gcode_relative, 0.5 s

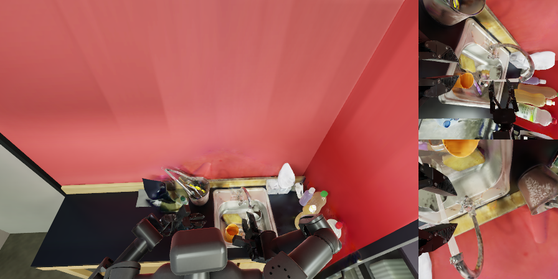R 388 -250 108, 93 7 -37, 36 -40 84, 54. L 353 5 172, 27 -74 -62, -94 -34 0, 26. Camera -65 -53 1286, 68 0 -73, -3 -100 -3

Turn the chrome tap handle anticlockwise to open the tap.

T1 G91 G1 X0.0 Y0.0 Z0.0 A0.0 B0.0 C0.0 S52.2
T2 G91 G1 X0.0 Y0.0 Z0.0 A0.0 B0.0 C0.0 S25.9
